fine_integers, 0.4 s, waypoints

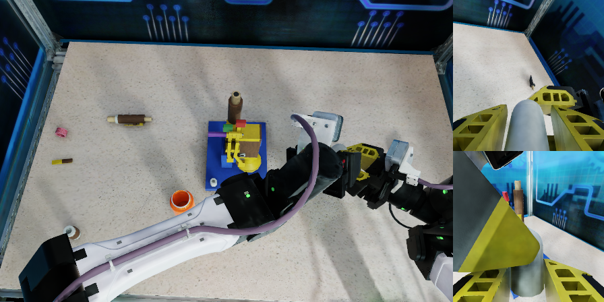R 298 -173 242, 51 86 0, 86 -51 1, 28. L 303 -159 264, 63 -65 -41, -44 -74 50, 41. Camera 34 34 826, 43 1 -90, 4 -100 1
29805,-17337,24238,-15878,-9190,-15939,2756,30250,-15853,26396,21681,-2341,10811,4087

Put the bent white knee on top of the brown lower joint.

29799,-17337,24253,-15875,-9193,-15944,0,30200,-15799,26303,21671,-2338,10817,0
